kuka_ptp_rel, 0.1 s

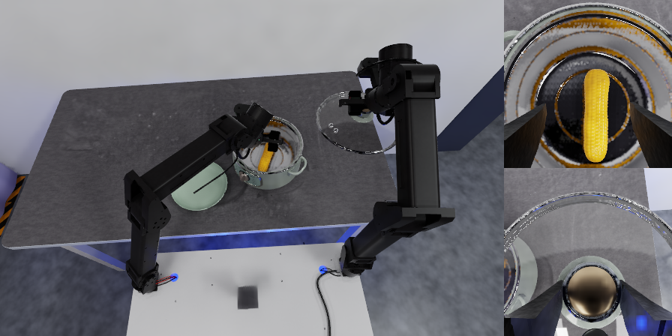R joints -5 91 116 -84 1 0, 343 -339 324, 52 -6 -85, -10 -99 1, 46. L joints -49 116 111 -50 -12 -26, 372 -61 179, 53 -28 -80, -34 -93 10, 70. Camera -145 -16 885, 51 -2 -86, -7 -100 -2

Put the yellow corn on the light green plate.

R: PTP_REL {A1 0.02, A2 0.03, A3 0.03, A4 -0.02, A5 -0.06, A6 -0.05}
R: GRIP(0.0)
L: PTP_REL {A1 0.04, A2 1.64, A3 2.69, A4 -1.78, A5 0.42, A6 0.35}
L: GRIP(69.5)
